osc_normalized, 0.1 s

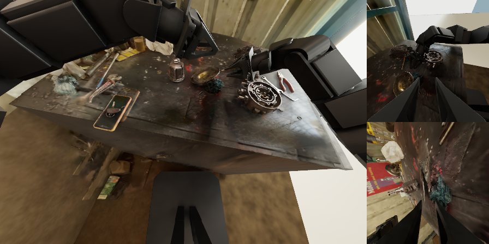R 632 -169 76, 38 71 -59, -33 -50 -80, 27. L 515 -44 224, 15 -90 -42, -99 -13 -8, 33. Base. Camera 219 26 352, 50 0 -86, 0 -100 0

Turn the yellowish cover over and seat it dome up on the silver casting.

[-0.005, 0.007, 0.011, 0.002, -0.007, 0.005, 0.46, 0.000, 0.000, 0.000, 0.000, 0.000, 0.000, 0.32, 0.000, 0.000, 0.000]
